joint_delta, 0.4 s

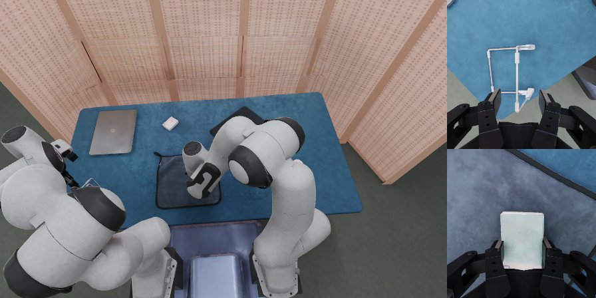R joints 24 19 15 -144 -16 162 70, 343 58 24, 0 0 -100, -88 -47 0, 44. L joints 27 -21 19 -148 8 128 33, 286 544 241, 0 0 -100, -62 -78 0, 51. Camera -183 -26 1176, 53 -3 -85, -6 -100 0

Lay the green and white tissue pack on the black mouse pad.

R469421545484567440451460 L500500500500500500500499
